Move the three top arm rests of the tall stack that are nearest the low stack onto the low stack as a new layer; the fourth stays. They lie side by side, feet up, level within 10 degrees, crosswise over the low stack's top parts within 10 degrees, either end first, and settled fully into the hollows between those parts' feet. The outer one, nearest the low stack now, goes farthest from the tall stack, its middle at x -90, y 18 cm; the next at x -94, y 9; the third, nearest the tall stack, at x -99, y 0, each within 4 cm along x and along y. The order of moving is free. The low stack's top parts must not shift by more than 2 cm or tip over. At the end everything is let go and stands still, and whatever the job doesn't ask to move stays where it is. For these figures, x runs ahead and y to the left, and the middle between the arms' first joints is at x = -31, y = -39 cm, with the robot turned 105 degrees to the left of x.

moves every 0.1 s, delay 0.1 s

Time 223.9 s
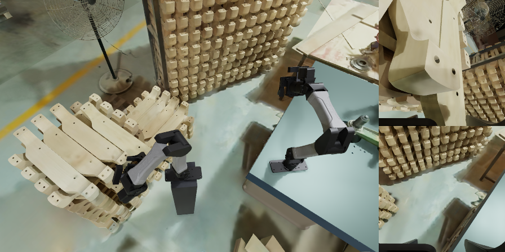C557 R636718446496567574600498507074 L442744360462536585535420549074

L501512521504502494500
L501510515503501496500
L500506508
L500504503501499499492
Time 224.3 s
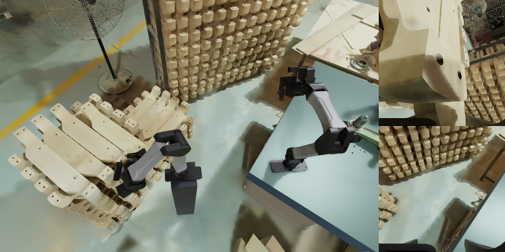C557 R636718446496567574600498507074 L442747365466535588532417545074

L501503503501499499492
L502500503500499499460
L503497504501499499460
L503492504501500499460
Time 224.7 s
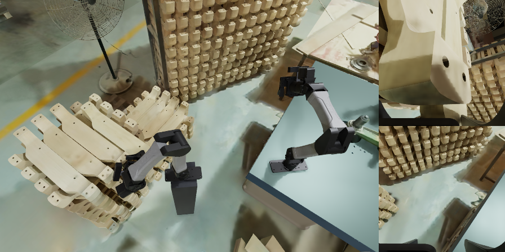C557 R636718446496567574600498507074 L442747365466535587531417546056

L503488504501500500460
L503484504501500501460
L503481504500501501460
L503477506494499505460
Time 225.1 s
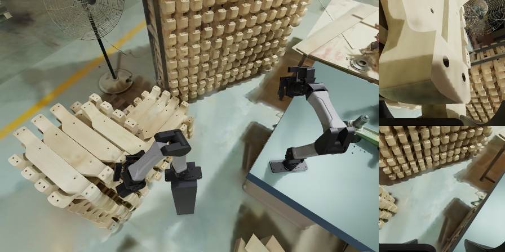C557 R636718446496567574600498507074 L442746365466535587529416546050

L503475508487498508460
L503475509482496511460
L503475511484494510460
L502479512486492508460
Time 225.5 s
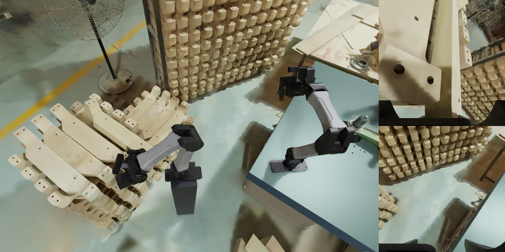C557 R636718446496567574600498507074 L443741366461547579538430560044

L499481511487492507460
L495484510486493508460
L492486508486493509460
L488489506485494510490
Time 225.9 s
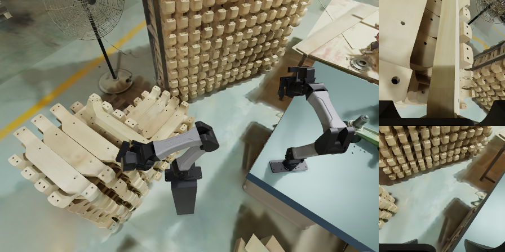C557 R636718446496567574600498507074 L445738369455558568541446573043

L487490505484494510490
L487491505484494510490
L487489505484495511490
L486490504483496512490
